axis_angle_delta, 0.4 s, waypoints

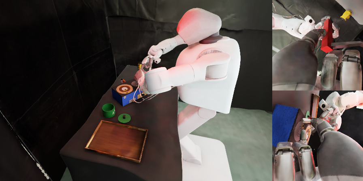R 412 -163 171, -39 81 -43, -80 -7 59, 25, tips -44 -78 197, -42 -110 197, -24 -78 95, -3 -79 90, 15 -86 80. L 410 -83 188, -12 -89 -43, 98 -18 9, 14, tips -43 83 193, -44 106 193, -26 77 97, -6 78 92, 12 85 81. Camera 159 968 784, 24 -78 -58, -95 -30 0

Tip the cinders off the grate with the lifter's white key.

right position: 0.7 -1.3 0.7; rotation: 0.40 -0.06 -0.91 0.1; gripper: 2.8; thumb: 0.0 -0.1 0.0; index: 0.0 0.1 0.0
left rotation: -0.63 -0.45 0.64 0.1; gripper: 0.0; index: 0.0 0.0 0.0
